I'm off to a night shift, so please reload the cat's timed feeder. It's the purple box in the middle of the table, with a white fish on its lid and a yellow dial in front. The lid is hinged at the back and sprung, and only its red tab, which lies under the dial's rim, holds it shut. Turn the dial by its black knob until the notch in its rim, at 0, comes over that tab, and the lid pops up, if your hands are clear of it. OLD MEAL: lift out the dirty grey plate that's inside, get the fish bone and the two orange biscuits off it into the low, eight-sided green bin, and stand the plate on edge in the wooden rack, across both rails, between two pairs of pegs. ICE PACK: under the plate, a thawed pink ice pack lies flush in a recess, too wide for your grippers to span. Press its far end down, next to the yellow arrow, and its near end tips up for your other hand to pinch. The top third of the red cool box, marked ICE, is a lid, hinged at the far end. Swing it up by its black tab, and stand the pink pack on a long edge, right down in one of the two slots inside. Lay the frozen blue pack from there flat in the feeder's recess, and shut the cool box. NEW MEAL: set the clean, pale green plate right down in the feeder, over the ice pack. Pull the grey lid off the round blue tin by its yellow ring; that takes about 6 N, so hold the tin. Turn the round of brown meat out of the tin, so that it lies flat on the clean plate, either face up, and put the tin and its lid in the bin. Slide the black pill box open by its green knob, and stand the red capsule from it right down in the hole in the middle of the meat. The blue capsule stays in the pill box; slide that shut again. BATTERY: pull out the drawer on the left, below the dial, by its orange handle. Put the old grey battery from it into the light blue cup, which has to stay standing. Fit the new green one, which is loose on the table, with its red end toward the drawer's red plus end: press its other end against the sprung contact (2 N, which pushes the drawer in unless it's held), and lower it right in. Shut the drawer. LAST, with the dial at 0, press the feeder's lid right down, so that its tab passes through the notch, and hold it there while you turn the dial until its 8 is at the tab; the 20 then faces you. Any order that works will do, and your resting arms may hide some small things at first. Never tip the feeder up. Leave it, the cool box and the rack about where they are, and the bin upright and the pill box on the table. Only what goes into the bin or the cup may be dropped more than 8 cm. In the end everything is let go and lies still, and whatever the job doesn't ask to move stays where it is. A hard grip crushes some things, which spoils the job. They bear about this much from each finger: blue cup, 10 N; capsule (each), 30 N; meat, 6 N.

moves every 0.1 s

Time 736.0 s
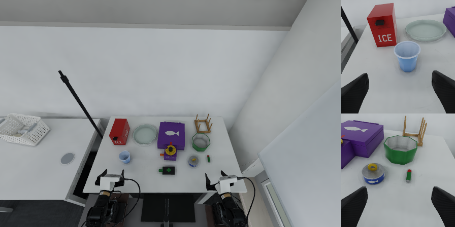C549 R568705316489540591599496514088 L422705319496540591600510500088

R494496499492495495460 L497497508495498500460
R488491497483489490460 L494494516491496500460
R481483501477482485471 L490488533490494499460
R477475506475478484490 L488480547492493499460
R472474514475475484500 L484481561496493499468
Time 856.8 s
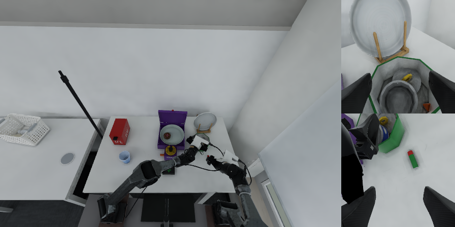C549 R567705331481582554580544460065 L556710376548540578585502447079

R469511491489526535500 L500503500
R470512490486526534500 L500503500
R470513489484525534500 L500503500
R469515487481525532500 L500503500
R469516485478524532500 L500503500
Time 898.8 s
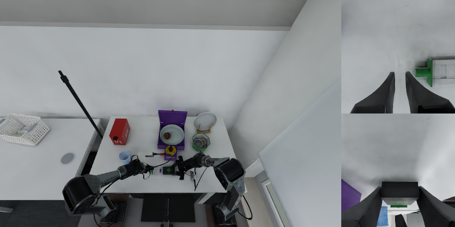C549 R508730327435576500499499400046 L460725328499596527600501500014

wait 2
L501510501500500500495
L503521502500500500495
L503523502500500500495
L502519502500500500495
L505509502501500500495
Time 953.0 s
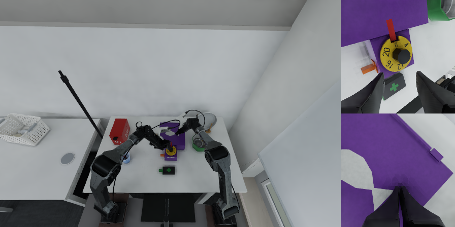C549 R522714397474590535576496565000 L497704353550587497583452471043

R501520489492499498500 L510487504526541499500
R501520489492499498500 L510487504526540499500
R502520489493499498500 L510486504526540499500
R502520489493499498500 L510486504526540498500
R501520489492499498500 L509488503526540498500
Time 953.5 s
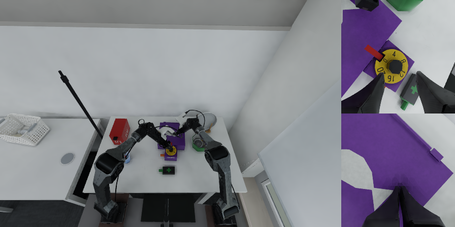C549 R522714397474590535576496565000 L501701356550586498550469419043

R501520489492499498500 L510489503525540499500
R501520489493499498500 L510492501524541499500
R502520489493499498500 L510494499523541499500
R502520489492499498500 L507499496522541499500
R501520489492499498500 L506502495521541499500
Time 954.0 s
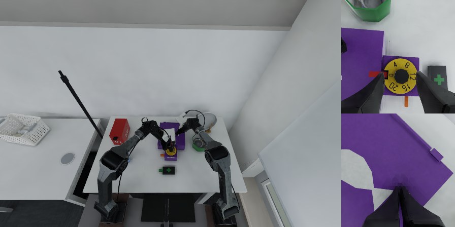C549 R522714397474590535576496565000 L505702358550586496498497400043

R501520489493499498500 L504502494517534499500
R502520489493499498500 L504500494513528499500
R502520489492499498500 L502495495508517499500
R501520489492499498500 L501492496504509498500
R501520489493499498500 L501490496502504498500
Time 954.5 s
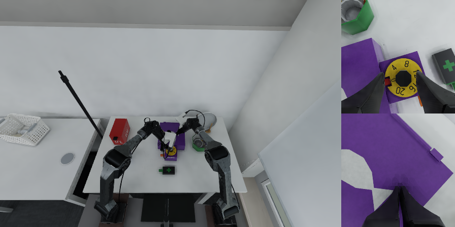C549 R522714397474590535576496565000 L506705357549587493470509405043

R502520489493499498500 L501490496502503498500
R501520489492499498500 L501490497501502498500
R501520489492499498500 L501490496501502498500
R501520489493499498500 L501491497
R502520489493499498500 L501491498
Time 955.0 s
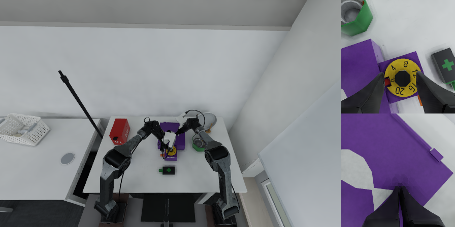C549 R522714397474590535576496565000 L506705357549587492469509405043

R502520489492499498500 L501493498
R501520489492499498500 L500495499
R501520489493499498500 L500498500
R502520489493499498500
R502520489493499498500
R501520489492499498500
R502520489493499498500 L499514500499500502500
R502520489493499498500 L500526500497500504500
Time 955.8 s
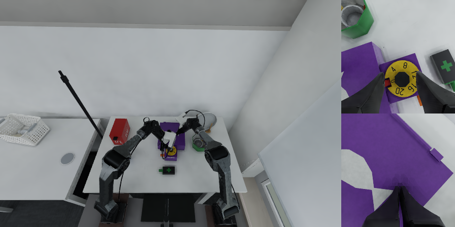C549 R522714397474590535576496565000 L506703356550586493468510406043

R502520489492499498500 L500533500496499506500
R501520489492499498500 L500536499496499508500
R501520489493499498500 L499527499498500507500
R502520489493499498500 L498517500499499505500
R501520489492499498500 L498510500499499503500
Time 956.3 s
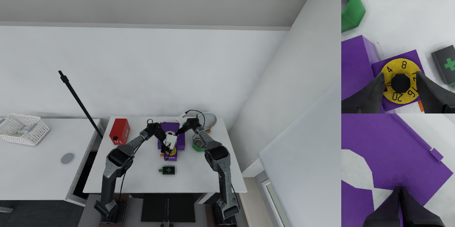C549 R522714397474590535576496565000 L506711356545589490467506406043

R501520489492499498500 L498508500
R502520489493499498500 L498508500
R502520489493499498500 L499508500
R502520489493499498500 L499506500
R501520489492499498500 L499504500
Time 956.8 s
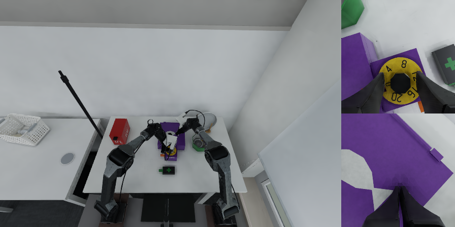C549 R522714397474590535576496565000 L506713356544589489468504405043

R502520489493499498500 L499502500
R502520489493499498500
R501520489492499498500
R501520489493499498500 L500500500500500500495
R501520489493499498500 L500500500500500500495
R502520489493499498500 L500500500500500500492
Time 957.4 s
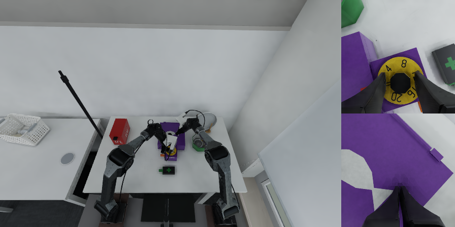C549 R522714397474590535576496565000 L506713356543589489468504405038

R501520489493499498500 L500500500500500500492
R501520489492499498500 L500500500500500500492
R502520489492499498500 L500500500500500500492
R502520489493499498500 L500500500500500500492
R501520489493499498500 L500500500500500500492
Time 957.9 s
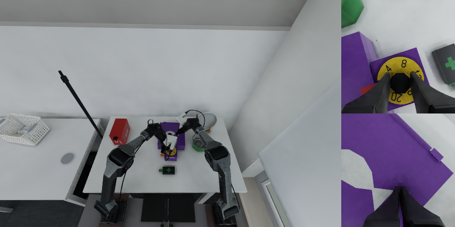C549 R522714397474590535576496565000 L506713356543589489468504405026

R501520489493499498500 L500500500500500500492
R501520489493499498500 L500500500500500500495
R502520489492499498500 L500500500500500500506
R502520489492499498500
R502520489493499498500
R501520489493499498500
R501520489493499498500
R502520489493499498500
R501520489492499498500
R502520489492499498500
R501520489493499498500
R501520489493499498500 L501500501500489502500
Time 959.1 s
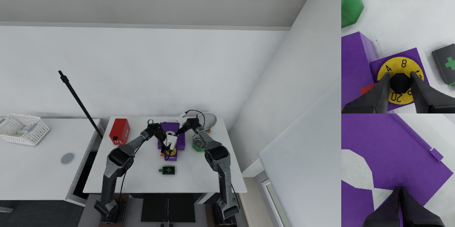C549 R522714397474590535576496565000 L506713356543590490469504405026

R501520489493499498500 L501499502500479504500
R501520489493499498500 L501499503499468504500
R502520489492499498500 L501499505499462502500
R502520489492499498500 L501499506500460500500
R502520489493499498500 L501499508502459499500
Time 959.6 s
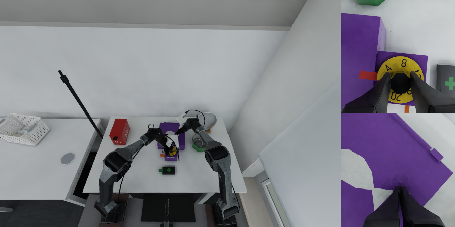C549 R522714397474590535576496565000 L506713357539592507514502401026

R501520489493499498500 L501499509502459498500
R501520489492499498500 L502498509503459497500
R502520489492499498500 L502498509504461497500
R502520489493499498500 L503497509504463497500
R501520489493499498500 L503497509504465497500
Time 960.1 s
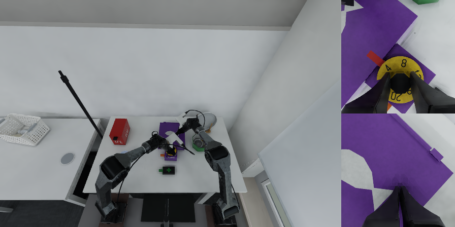C549 R522714397474590535576496565000 L505713357529592527566502425026

R501520489492499498500 L503497509504466497500
R501520489493499498500 L502497509504465498500
R501520489493499498500 L502497509504464498500
R501520489492499498500 L500496509503462499500
R502520489492499498500 L499496509503461499500
